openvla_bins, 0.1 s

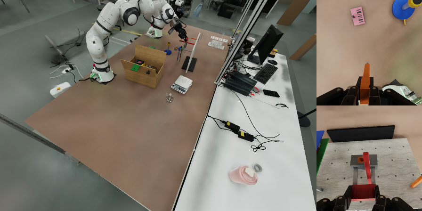R 287 -679 1288, 65 64 41, 38 -74 55, 45. L 212 -993 1478, -13 48 87, -93 23 -27, 15. Camera 868, 7 -59 -81

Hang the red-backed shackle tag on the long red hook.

131 130 130 128 127 128 14 128 128 128 128 128 128 0
